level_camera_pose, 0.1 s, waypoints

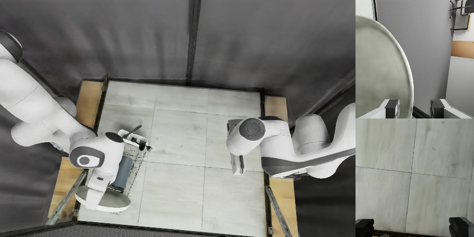R 232 911 198, 3 100 -1, -4 1 100, 78. L -300 965 12, -31 59 -74, -4 -79 -61, 33. Camera 1234, 1 94 34, 100 -2 0
R558728300503600499496501600078 L425741253469559426496421439033

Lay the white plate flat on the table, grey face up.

L423746248467560427495422437036
